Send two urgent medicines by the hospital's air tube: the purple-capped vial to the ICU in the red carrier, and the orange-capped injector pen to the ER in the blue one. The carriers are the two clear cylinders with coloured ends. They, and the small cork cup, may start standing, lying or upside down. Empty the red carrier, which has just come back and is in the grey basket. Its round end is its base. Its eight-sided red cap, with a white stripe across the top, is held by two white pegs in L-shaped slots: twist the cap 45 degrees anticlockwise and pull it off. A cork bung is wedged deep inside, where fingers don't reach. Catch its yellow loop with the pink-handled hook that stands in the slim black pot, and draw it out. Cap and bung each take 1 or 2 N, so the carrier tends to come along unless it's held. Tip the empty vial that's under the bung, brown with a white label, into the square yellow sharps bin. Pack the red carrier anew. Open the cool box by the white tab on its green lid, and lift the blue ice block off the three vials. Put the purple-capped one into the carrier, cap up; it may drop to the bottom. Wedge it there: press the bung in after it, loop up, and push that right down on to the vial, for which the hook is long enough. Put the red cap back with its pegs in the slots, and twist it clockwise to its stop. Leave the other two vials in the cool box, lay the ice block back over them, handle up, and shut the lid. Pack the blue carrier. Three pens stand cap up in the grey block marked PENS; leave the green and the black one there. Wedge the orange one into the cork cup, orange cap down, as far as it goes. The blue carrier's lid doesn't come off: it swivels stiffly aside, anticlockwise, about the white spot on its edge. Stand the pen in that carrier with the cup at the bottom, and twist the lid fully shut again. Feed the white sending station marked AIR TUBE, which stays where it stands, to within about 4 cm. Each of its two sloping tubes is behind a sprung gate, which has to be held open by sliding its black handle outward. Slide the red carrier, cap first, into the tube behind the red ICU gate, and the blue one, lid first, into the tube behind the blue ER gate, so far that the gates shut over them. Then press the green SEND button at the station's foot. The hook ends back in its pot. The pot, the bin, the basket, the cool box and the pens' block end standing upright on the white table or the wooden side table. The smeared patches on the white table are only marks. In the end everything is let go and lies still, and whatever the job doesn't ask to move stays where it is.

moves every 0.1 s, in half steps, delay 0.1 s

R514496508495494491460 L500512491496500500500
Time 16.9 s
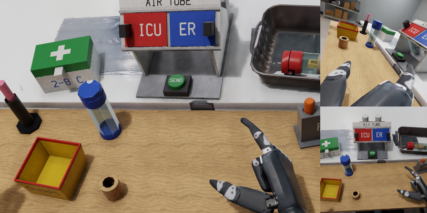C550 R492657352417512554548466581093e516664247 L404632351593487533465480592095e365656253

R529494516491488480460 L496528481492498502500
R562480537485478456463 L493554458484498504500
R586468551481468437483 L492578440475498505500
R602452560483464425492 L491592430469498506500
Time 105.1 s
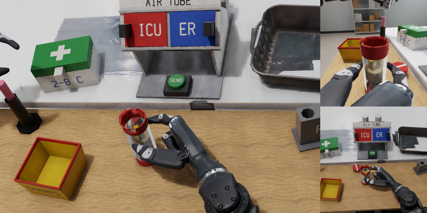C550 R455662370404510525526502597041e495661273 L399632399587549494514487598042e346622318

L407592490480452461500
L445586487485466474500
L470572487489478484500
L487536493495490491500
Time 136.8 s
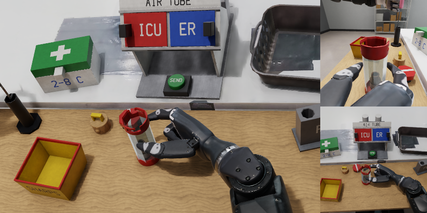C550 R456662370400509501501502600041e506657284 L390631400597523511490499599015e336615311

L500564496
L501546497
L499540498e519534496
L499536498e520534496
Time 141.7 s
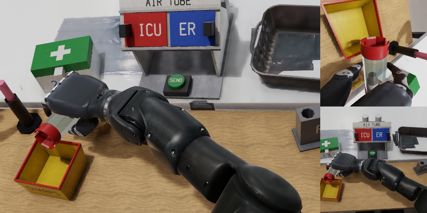C550 R419657379448583519430445546041e501632315 L383646399596524510489500599035e344630309

R503494505
R506492510
R504494507
R501496502
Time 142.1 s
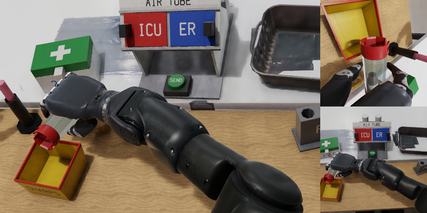C550 R418657379448583520429445544041e501631315 L383646399596524510490499599035e344630309

hold
hold
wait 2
R501500502505502497490
R501500502510500494490
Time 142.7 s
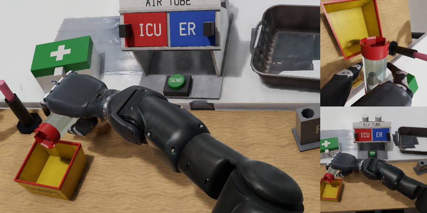C550 R419657379448583521429445545041e502631316 L383646399596524510490499599035e344630309

R500500500525500488490
R500500500537500484490
R499494494541498484490e522496502
R501496493542498481490e522496502
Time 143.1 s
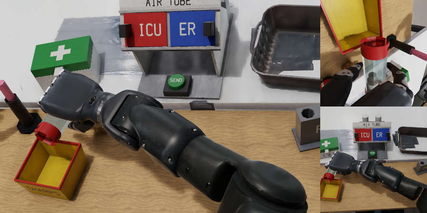C550 R418656380456582537425444534041e503631315 L383646399596524510490499599035e344630309

R504488495545500477490
R501474497547500481490
R497478490544500480490
R497482490542500481490
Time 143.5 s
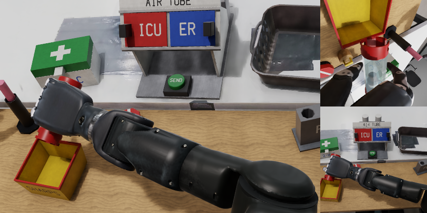C550 R419654379467571562416447516041e506631315 L383646399596524510490499599035e344630309

R497486490533500486490
R498490492525500488490
R500496496514500492490
Re497518486
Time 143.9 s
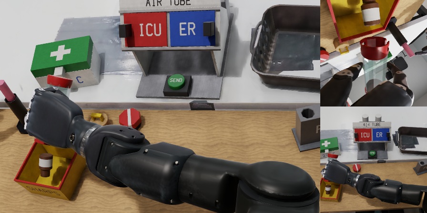C550 R418651378473559576412454505041e507631315 L383646399596524510490499599035e344630309

Re495520487
R500506496
R496512489
R497506495
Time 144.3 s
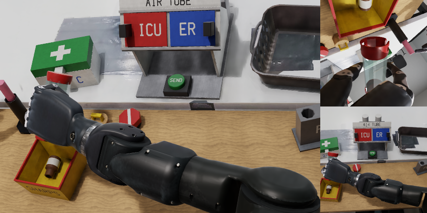C550 R418650378474558578411455504041e507633314 L383646399596524510490499599035e344630309

hold
hold
hold
hold
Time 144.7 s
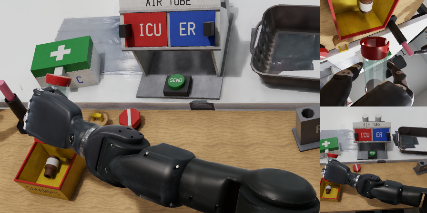C550 R418650378474558577411454504041e506633314 L383646399596524510490499599035e344630309

hold
hold
R501504502490500506490 L503484498496496493540
R502510503478500510490 L510468497492492486540
R504518507456500520490 L518434492486484467537
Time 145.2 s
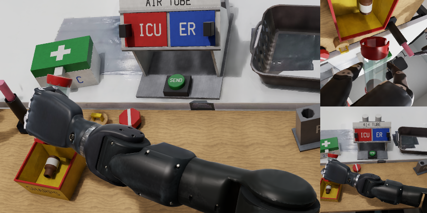C550 R418651378473561574412453506041e506633314 L384645398597522511488503599062e344630308

R503526510439500527490 L524412489481476453520
R504522511432502531490 L531412482475474443511
R502518508429502533490 L537422480472472438500
R510498506434504537490 L543444483470472434500
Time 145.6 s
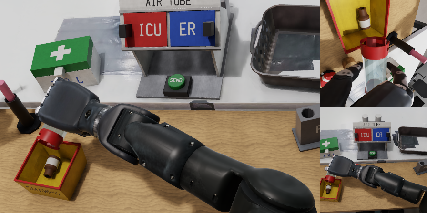C550 R419656379458580542423444530041e505633314 L388629398596491527476525594088e343634301

R516484505439506539490 L544456485472472433500e531540478
R540472498447514545490 L543478490470472434500
R560470492449522549490e553532468 L544494492469474437500
R586486482447528553490e571550447 L547514494469474432500
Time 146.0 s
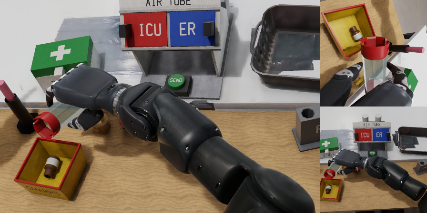C550 R422650379434575512444441558041e506635312 L395621396575459552476555580088e351644297

R606500477446528551490 L547522499470474430500e591556495
R611516473441528551490 L543540503467472429500e588544497
R608530467437526551490 L542554506466474434500
R594546468435524548490 L542572509466474434500
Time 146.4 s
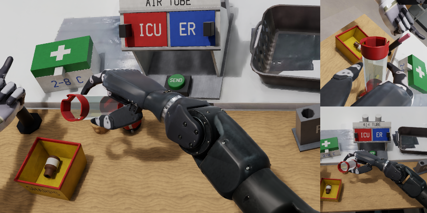C550 R440646375412547501477454586041e516644302 L401628397539446575493579561088e370655296

R582552470435520548490 L542584513465474433500
R560558476440516540490 L532590516466476443500
R541560484448512534490 L527586515468478451500
R522554490466508521490 L519562510477486467500
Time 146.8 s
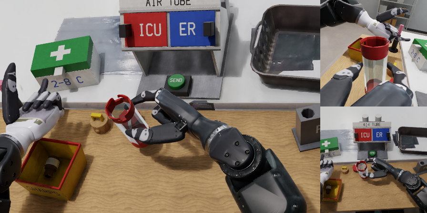C550 R454654371402517499497489599041e519652289 L407643399504456590518588543088e391661294

R509546495481504511490 L514540508487492480500
R500528496491500505490 L507518505494496490500
R499514498 L502508503
hold
